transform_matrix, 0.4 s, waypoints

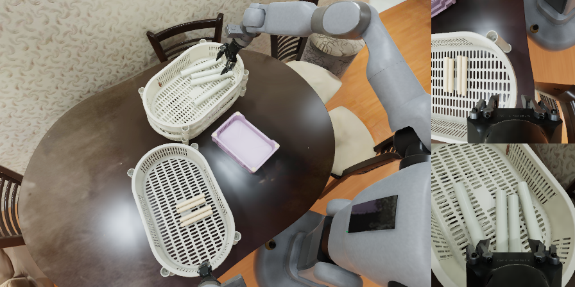R 650 -555 181, 44 12 -89, 59 -79 18, 73. L 383 233 196, 13 -24 -96, -70 67 -26, 43. Camera 368 218 1107, 15 -40 -90, -93 -36 0
right matrix: 0.676 0.592 0.438 0.650 0.606 -0.785 0.125 -0.555 0.418 0.181 -0.890 0.181; gripper: 0.073
left matrix: -0.702 -0.701 0.130 0.383 -0.708 0.665 -0.237 0.233 0.080 -0.258 -0.963 0.196; gripper: 0.043

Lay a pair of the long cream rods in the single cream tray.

right matrix: 0.675 0.592 0.440 0.675 0.610 -0.784 0.118 -0.549 0.415 0.189 -0.890 0.128; gripper: 0.074
left matrix: -0.701 -0.701 0.130 0.383 -0.708 0.665 -0.237 0.233 0.079 -0.258 -0.963 0.196
